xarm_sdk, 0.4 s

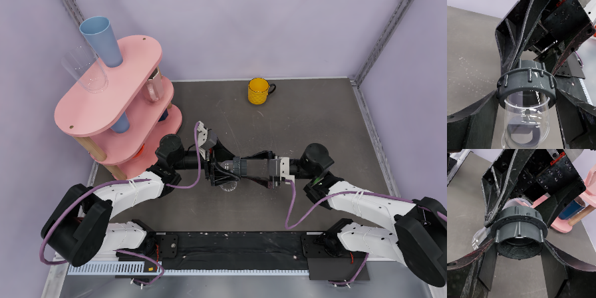R 195 -19 202, 1 100 1, 87 -1 49, 51. L 197 9 198, 0 -100 -1, -96 0 28, 68. Camera -107 21 854, 49 3 -87, 0 -100 -4
right.set_servo_cartesian([194.9, -19.4, 201.5, 88.6, -60.3, -179.3])
right.set_gripper_position(484)
left.set_servo_cartesian([197.3, 9.0, 198.4, 91.5, -73.9, -1.4])
left.set_gripper_position(645)

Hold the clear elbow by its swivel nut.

right.set_servo_cartesian([194.6, -20.6, 201.3, -90.1, -83.2, 0.0])
right.set_gripper_position(100)
left.set_servo_cartesian([196.6, 8.5, 198.1, 91.6, -74.5, -1.4])
left.set_gripper_position(258)
